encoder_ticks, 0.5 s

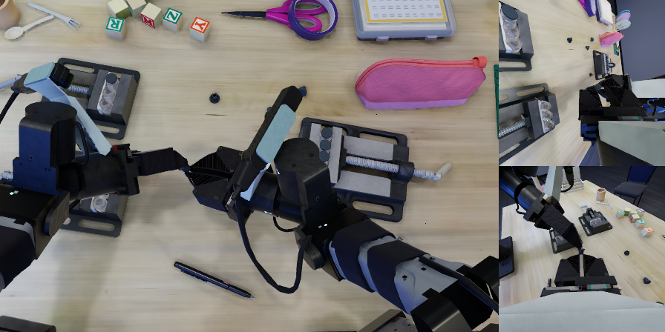R joints 31 82 24 30 -31 -9, 267 29 109, 38 83 -40, 89 -45 -10, 10. L joints -12 70 32 -5 43 -28, 280 56 127, 38 -77 -51, -24 -62 75, 31. Camera 8 -2 859, 33 -7 -94, -1 -100 7
2400,2978,2322,2389,1697,1951,10,1908,2845,2409,1991,2533,1728,31

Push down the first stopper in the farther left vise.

2399,2978,2320,2389,1696,1950,0,1888,2869,2413,1994,2528,1727,32
